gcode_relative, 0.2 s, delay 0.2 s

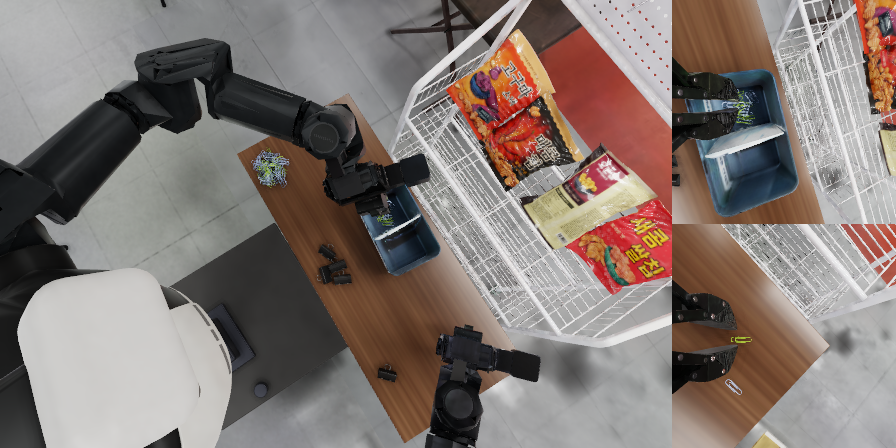R 490 -332 54, 21 -21 -96, -73 -68 -1, 21. L 514 44 128, 32 -14 -94, -38 -92 0, 8. Camera 303 -63 1002, 10 15 -98, 83 -56 0

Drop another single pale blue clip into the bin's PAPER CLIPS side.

T1 G91 G1 X-1.1 Y0.0 Z-1.0 A0.1 B0.2 C0.2 S21.2
T2 G91 G1 X-0.5 Y-0.9 Z-0.6 A0.0 B0.0 C0.0 S0.0
